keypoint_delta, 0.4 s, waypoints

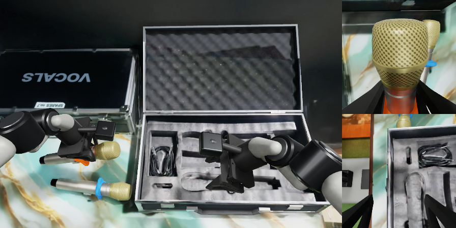R 67 589 237, -64 77 -1, 5 6 100, 63. L -233 650 324, 27 96 -4, -5 -3 -100, 36. Camera 785, -3 83 56, 100 4 0

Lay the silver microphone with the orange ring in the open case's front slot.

R520535502441424502445433510 L526453478603442527599442454
